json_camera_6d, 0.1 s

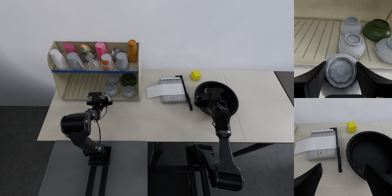R 336 4 866, 0 -32 95, 100 2 1, 80. L -313 2 1043, -6 -42 90, 100 -1 6, 56. Camera 1017, 2 -52 -86
{"right": {"position": [0.336, 0.004, 0.866], "rotation": [0.021, -0.949, -0.315, 1.000, 0.019, 0.010], "gripper": 0.080}, "left": {"position": [-0.313, 0.002, 1.043], "rotation": [0.021, -0.905, -0.424, 0.998, -0.006, 0.063], "gripper": 0.056}}

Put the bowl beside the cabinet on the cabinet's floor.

{"right": {"position": [0.336, 0.004, 0.866], "rotation": [0.021, -0.949, -0.314, 1.000, 0.019, 0.010], "gripper": 0.081}, "left": {"position": [-0.347, -0.016, 1.054], "rotation": [-0.018, -0.917, -0.400, 0.991, -0.068, 0.112], "gripper": 0.014}}
